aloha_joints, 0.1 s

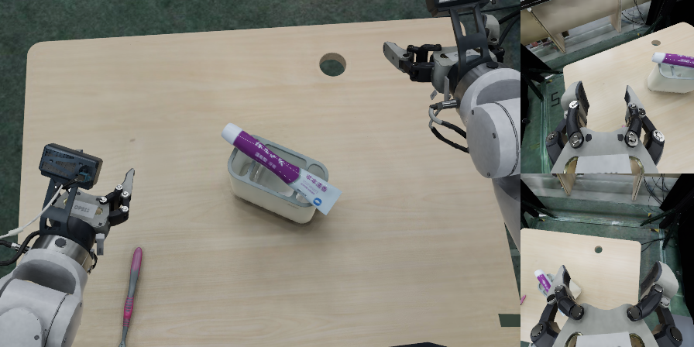R joints -60 -56 75 -113 -58 18 76, 563 -238 297, 82 13 -55, 14 -99 -2, 126. L joints 109 -74 -87 -124 77 -10 -35, 450 211 195, 89 -27 -37, -33 -94 -10, 67. Camera 118 20 1057, 33 -2 -94, -7 -100 0
[1.902, -1.296, -1.520, -2.170, 1.353, -0.170, -0.615, 0.53, -1.052, -0.983, 1.309, -1.965, -1.011, 0.306, 1.324, 1.00]

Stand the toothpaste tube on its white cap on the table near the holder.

[1.820, -1.227, -1.491, -2.171, 1.313, -0.264, -0.732, 0.40, -1.052, -0.983, 1.309, -1.965, -1.011, 0.306, 1.324, 1.00]
